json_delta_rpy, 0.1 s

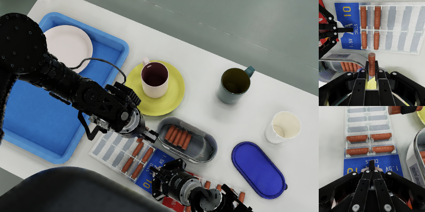R 239 52 17, 15 69 -70, 98 -21 0, 0. L 304 119 88, 11 -17 -98, 10 98 -15, 13. Camera 112 -23 1000, 30 14 -95, 42 -91 0

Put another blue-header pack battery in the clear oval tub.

{"left": {"position": {"x": 14.0, "y": -26.0, "z": -1.7}, "rotation": {"roll": -2.7, "pitch": -1.6, "yaw": 1.2}, "grip": 0.00}}
